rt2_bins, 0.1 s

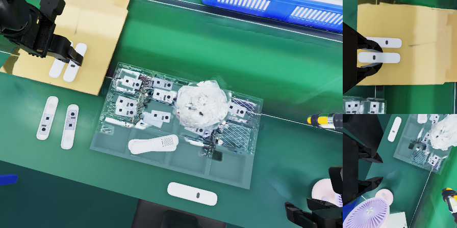R 215 -222 134, 16 7 -98, 37 -93 0, 49. L 491 525 43, 17 0 -99, 1 -100 0, 36. Camera 210 111 692, 27 6 -96, 25 -97 1

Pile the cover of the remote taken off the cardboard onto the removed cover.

0 128 128 128 128 128 128 122 130 128 126 127 128 126 175
